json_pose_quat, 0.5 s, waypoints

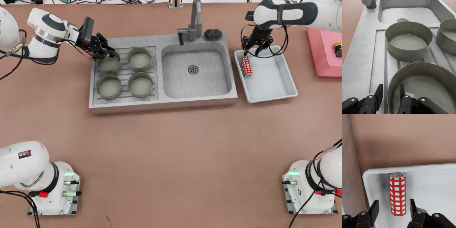R 583 -352 91, -19 9 -98, 7 -99 -10, 55. L 586 326 103, -2 -76 -65, -100 3 0, 31. Camera -99 33 1037, 36 1 -93, 0 -100 -1
{"right": {"position": [0.583, -0.352, 0.091], "rotation": [0.048, -0.993, -0.041, 0.096], "gripper": 0.055}, "left": {"position": [0.586, 0.326, 0.103], "rotation": [0.299, 0.635, -0.651, 0.289], "gripper": 0.031}}

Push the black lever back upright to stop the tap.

{"right": {"position": [0.587, -0.351, 0.053], "rotation": [0.050, -0.994, -0.041, 0.090]}, "left": {"position": [0.588, 0.346, 0.147], "rotation": [0.301, 0.637, -0.647, 0.293], "gripper": 0.042}}
